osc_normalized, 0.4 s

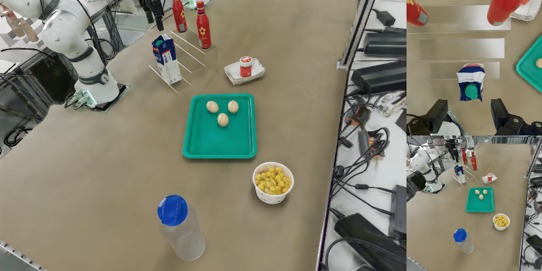R 262 181 285, 0 0 -100, 86 -51 0, 64. Camera 880 -597 728, -35 55 -76, 90 41 -12

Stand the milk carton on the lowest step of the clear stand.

done
